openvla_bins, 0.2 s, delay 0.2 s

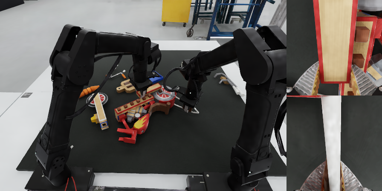R 212 62 733, 1 70 71, 62 -56 54, 13. L -16 -12 716, -3 68 73, 53 63 -57, 31. Camera 566, -1 -75 -66

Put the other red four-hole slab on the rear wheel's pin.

128 128 128 128 128 128 0 128 128 128 128 128 128 0
